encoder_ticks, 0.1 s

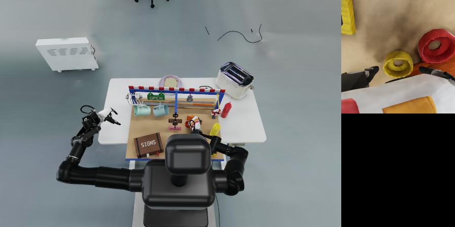R joints 47 -17 19 86 -138 37 -39, 466 -147 28, 18 -24 -96, 81 59 1, 66, tips -46 105 190, -50 193 197, -51 123 149, -71 125 142, -93 128 136. L joints -56 87 -35 -99 43 -29 28, 381 373 270, 4 -73 -68, 85 38 -37, 90, tips -1 111 174, -4 222 177, 17 140 131, 32 150 122, 53 158 115. Camera -172 33 1299, 51 1 -86, 3 -100 0
2577,1857,2261,3030,476,2465,1605,66,-46,105,190,-50,193,197,-51,123,149,-71,125,142,-93,128,136,1405,3041,1652,924,2533,1713,2365,90,-1,111,174,-4,222,177,17,140,131,32,150,122,53,158,115

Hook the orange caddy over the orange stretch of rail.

2589,1855,2240,3027,497,2454,1594,73,-46,105,190,-50,193,197,-51,123,149,-71,125,142,-93,128,136,1405,3041,1652,924,2533,1713,2365,93,-1,111,174,-4,221,177,17,140,131,32,150,122,53,158,115
